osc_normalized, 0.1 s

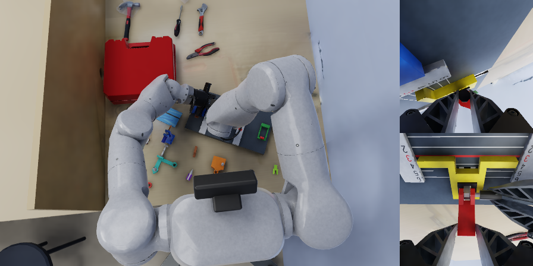R 440 -123 90, 57 -27 -78, 43 90 1, 19. L 449 -89 48, -16 -84 -51, 83 -39 39, 11. Camera 22 50 1057, 30 -3 -95, -10 -99 0

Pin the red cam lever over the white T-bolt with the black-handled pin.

[0.000, 0.000, 0.000, 0.000, 0.000, 0.000, 1.00, -0.005, -0.005, -0.003, 0.000, 0.000, 0.000, 1.00]
